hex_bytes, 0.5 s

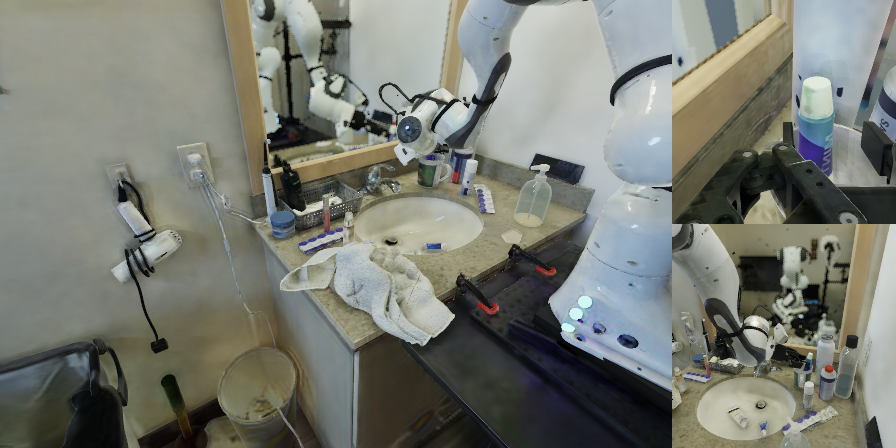R 338 383 1124, 43 43 79, 87 1 -49, 53. Camera 512, -1 52 85, 100 1 0

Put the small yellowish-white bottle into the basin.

8497563FC6786899D066D
